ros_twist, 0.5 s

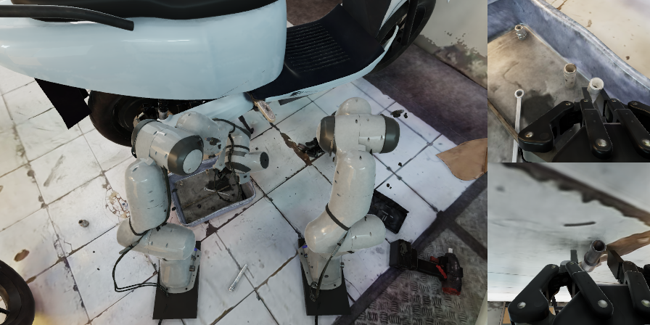R 530 -320 16, 35 61 -71, -87 50 0, 47. L 405 155 39, 26 66 -71, 93 -37 0, 17. Camera -188 14 1208, 47 0 -88, -2 -100 -1

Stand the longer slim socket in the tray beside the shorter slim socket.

right_twist: {linear: {x: 0.000, y: 0.000, z: 0.000}, angular: {x: 0.00, y: 0.00, z: 0.00}}
right_gripper: {position: 0.047}
left_twist: {linear: {x: 0.000, y: 0.000, z: 0.000}, angular: {x: 0.00, y: 0.00, z: 0.00}}
left_gripper: {position: 0.000}
